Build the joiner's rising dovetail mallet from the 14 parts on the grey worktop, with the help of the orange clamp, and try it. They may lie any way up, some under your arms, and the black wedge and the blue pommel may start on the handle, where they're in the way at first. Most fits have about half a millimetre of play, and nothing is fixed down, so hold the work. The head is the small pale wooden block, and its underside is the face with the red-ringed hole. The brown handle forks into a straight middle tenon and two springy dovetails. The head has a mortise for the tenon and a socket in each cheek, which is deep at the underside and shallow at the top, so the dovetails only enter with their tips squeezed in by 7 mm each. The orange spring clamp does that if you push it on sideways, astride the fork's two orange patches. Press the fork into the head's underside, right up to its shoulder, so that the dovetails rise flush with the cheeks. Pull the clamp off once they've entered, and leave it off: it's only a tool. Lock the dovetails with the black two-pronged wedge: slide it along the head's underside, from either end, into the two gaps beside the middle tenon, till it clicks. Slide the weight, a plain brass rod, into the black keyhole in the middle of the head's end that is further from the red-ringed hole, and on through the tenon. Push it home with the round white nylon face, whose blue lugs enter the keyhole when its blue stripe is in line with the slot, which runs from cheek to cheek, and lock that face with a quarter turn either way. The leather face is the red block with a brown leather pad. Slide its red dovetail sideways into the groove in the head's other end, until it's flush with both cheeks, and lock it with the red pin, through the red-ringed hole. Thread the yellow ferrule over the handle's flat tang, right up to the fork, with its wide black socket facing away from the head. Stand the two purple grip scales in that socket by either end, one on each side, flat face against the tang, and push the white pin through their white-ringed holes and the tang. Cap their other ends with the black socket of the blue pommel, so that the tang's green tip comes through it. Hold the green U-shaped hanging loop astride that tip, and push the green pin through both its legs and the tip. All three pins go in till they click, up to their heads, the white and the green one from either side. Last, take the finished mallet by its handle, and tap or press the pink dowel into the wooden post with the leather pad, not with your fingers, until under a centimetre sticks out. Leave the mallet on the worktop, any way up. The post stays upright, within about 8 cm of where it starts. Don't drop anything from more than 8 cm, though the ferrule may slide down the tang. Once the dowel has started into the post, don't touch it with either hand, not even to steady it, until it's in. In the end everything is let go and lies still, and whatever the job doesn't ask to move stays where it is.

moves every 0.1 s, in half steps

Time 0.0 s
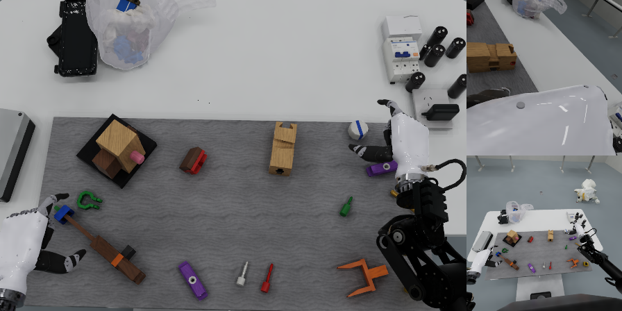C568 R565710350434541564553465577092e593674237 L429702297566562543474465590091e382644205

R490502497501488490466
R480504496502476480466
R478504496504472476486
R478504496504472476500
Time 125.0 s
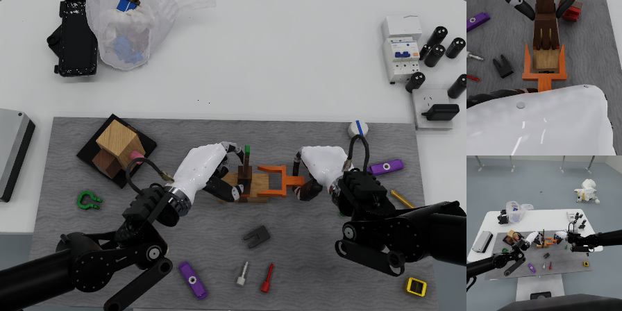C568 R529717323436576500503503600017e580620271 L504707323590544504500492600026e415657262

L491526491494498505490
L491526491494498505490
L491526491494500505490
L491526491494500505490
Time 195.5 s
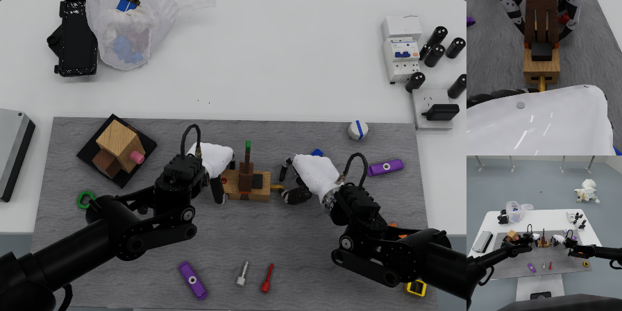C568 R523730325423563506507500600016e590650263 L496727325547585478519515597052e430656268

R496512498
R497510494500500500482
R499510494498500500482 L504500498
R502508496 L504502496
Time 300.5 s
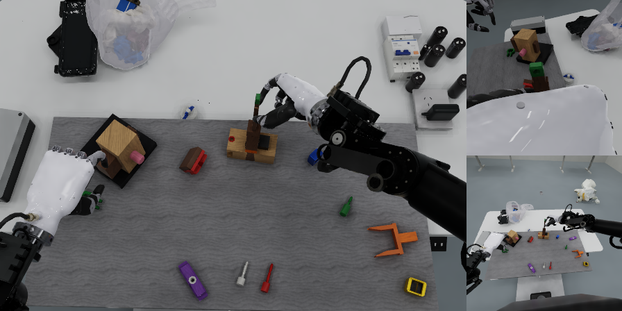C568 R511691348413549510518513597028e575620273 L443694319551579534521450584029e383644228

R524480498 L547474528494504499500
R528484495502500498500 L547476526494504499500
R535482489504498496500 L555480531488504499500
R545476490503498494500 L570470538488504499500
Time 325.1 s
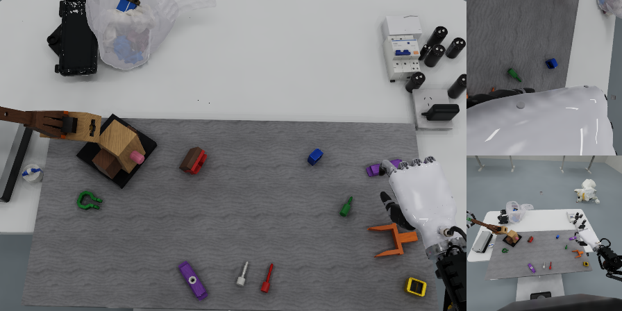C568 R564695314451577541484445582029e616628236 L406659332580558515511461592019e379621231

L574460497507516493490
L573476489506514495490
L547484492502510498490e500510498
L549490491508504497490e497510490
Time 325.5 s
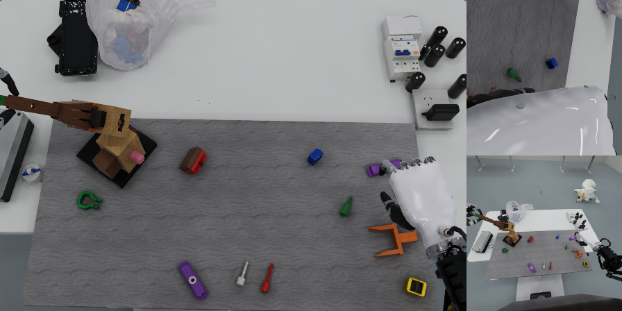C568 R564695314451577541484445582029e616628236 L419651331583555510519456588019e380621232

L561510484508500497490
L574510477510500497490
L549502487508500499490
L551506491502502502490
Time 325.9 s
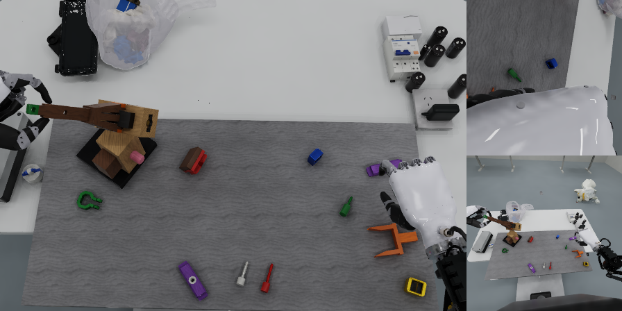C568 R564695314451577541484445582029e616628236 L432652329583553514517450585019e379622230

L562508496503502506490
L580506493503504506490
L556502497
L554506501495506507490
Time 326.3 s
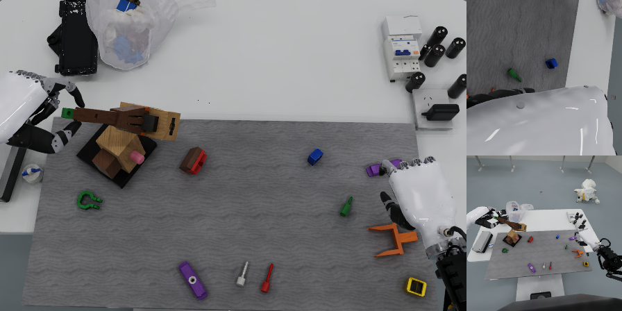C568 R564695314451577541484445582029e616628236 L443654328581557514520451585019e380624233

L563518506489508511490
L579516507487510511490
L555506505493508507490
L553508507493508507490
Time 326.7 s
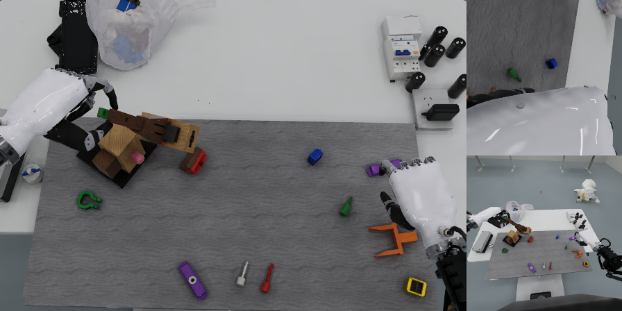C568 R564695314451577541484445582029e616628236 L454658329577564505527460588019e383627241

L559522511485506511490
L575524511483508512490
L557508509491506507490
L557510509493504507490
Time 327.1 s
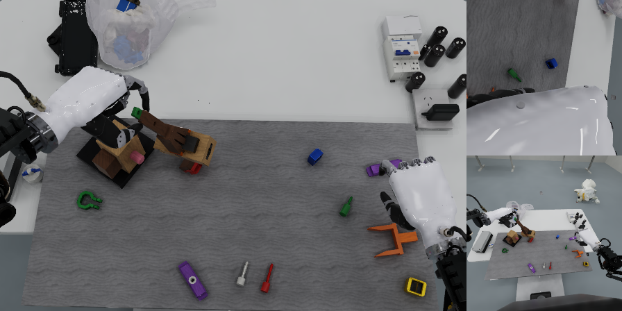C568 R564695314451577541484445582029e616628236 L464662331572570496532472590019e388630250

L563520510489500511490
L577524507485502511490
L561512504491504507490
L561510504495500509490e544518542
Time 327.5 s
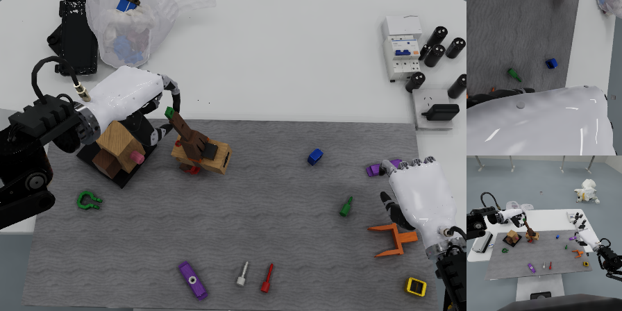C568 R564695314451577541484445582029e616628236 L475666332567574490534481592019e395631259

L567518506493496513490e555516547
L583522502491500513490
L562512500495502509490
L560510502499500510490
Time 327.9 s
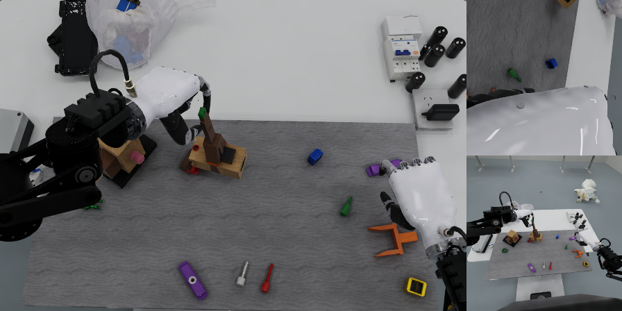C568 R564695314451577541484445582029e616628236 L487671334560579489531490594019e407634268

L565522504499496514490
L576522499499498514490
L558512499499500510490
L546514500501500508490e542482520
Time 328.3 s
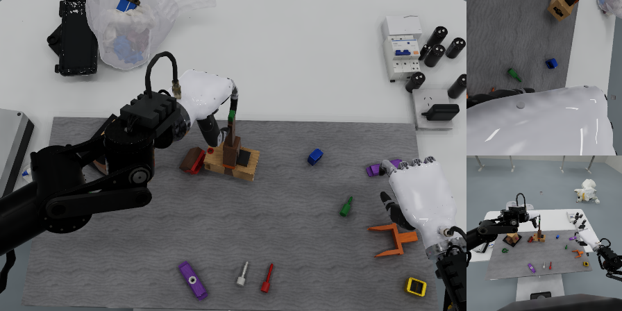C568 R564695314451577541484445582029e616628236 L498675334553584489529494595019e418634274

L536520501501498508490e538472519
L536514501503500506490
L529506505505500506490
L518504500e521470508
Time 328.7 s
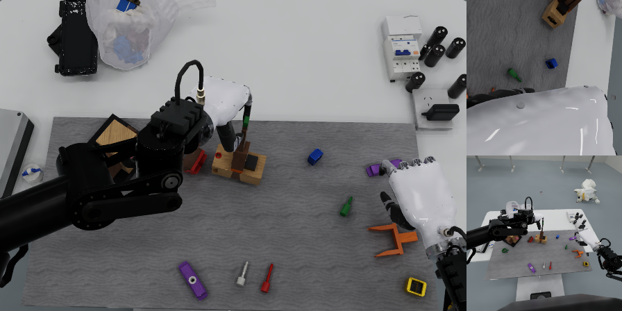C568 R564695314451577541484445582029e616628236 L502679334550586489529495596019e424629276

L508502503
L504506504
L502514502
L502516498e506484503
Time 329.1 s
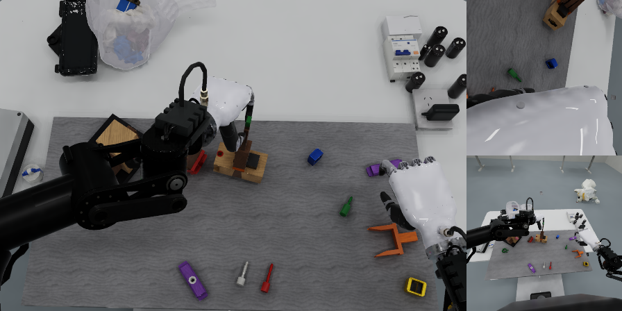C568 R564695314451577541484445582029e616628236 L503682334550586490528495596019e425628277

L502514498e506480503
L503500506
L500504504
L500510502
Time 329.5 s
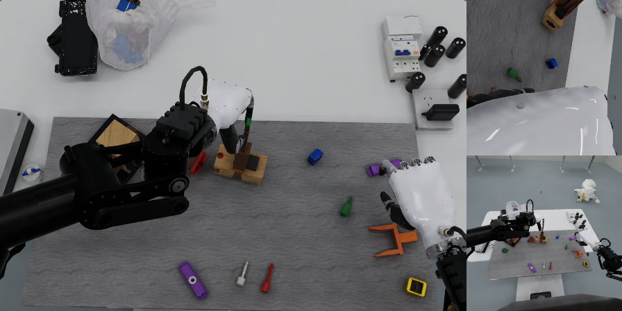C568 R564695314451577541484445582029e616628236 L503683335550586491528494596019e426626277

L502506500e506486501
L502504500e504484502
L502494502
L502496502
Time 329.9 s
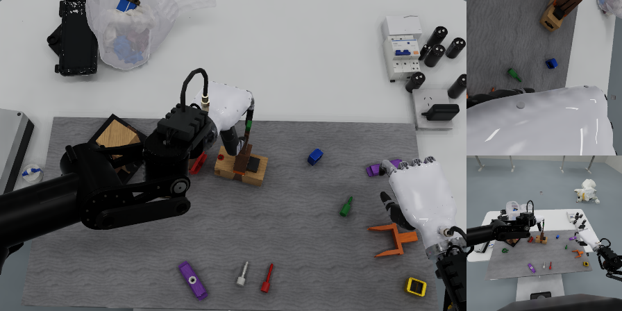C568 R564695314451577541484445582029e616628236 L504684334550586490529494596019e426624278

hold
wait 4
L502504500498500496490
L502510500495500492490
L500512498495498490490
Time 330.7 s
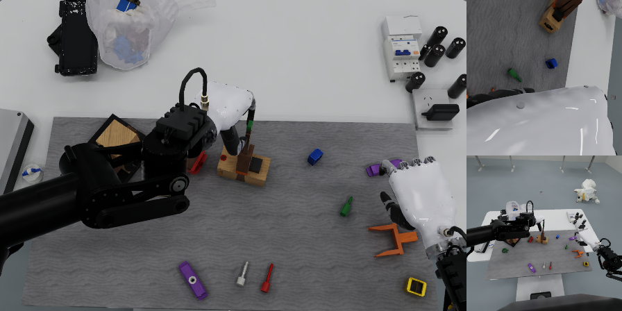C568 R564695314451577541484445582029e616628236 L504684335551585489529494595019e426625277

L498510500497498494490
L498510500e502486502
L498510500e504482502
L498502502500500500518
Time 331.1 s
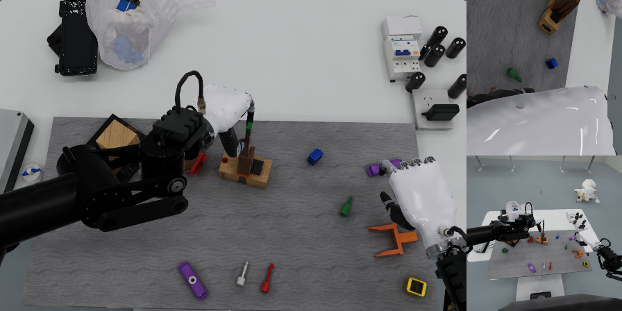C568 R564695314451577541484445582029e616628236 L504686334554583489528495596019e426624277

L498502500500500500518
L498504500500500500512
L500502498500500500505
hold
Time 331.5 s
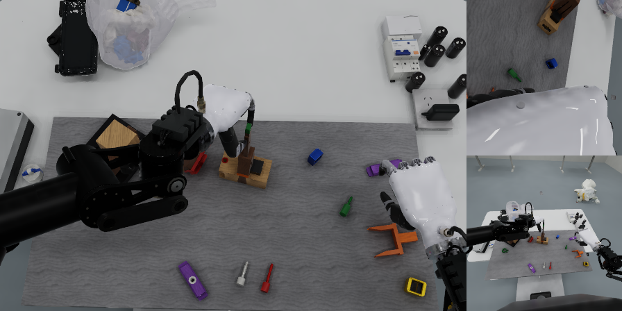C568 R564695314451577541484445582029e616628236 L504686335554583489528494596027e426624277

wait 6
L490474503
L482444504
L459440510502500502521
L439458510503500506521
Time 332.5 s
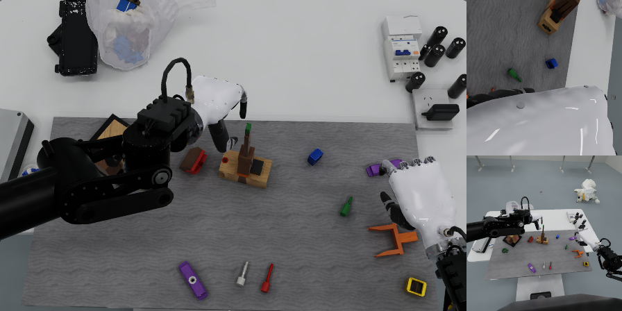C568 R564695314451577541484445582030e616628236 L499679335553584488529495596041e421618276

L444474507503498506511e468460485
L444492505503498506500e473466486
L440500506505498508500
L430510506503496510500
